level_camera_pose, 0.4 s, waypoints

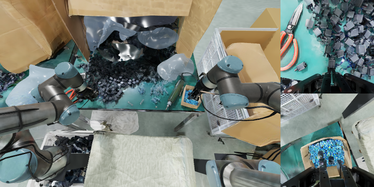R 296 672 319, -12 99 6, -46 0 -89, 30. L -322 718 318, 1 100 0, 99 0 13, 6. Camera 745, -2 89 45, 100 2 0
R574668330488599506454500411030 L419679330501600500599500513006

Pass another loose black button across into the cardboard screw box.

R565651327479597512453501412030 L432659329517598506593486466000
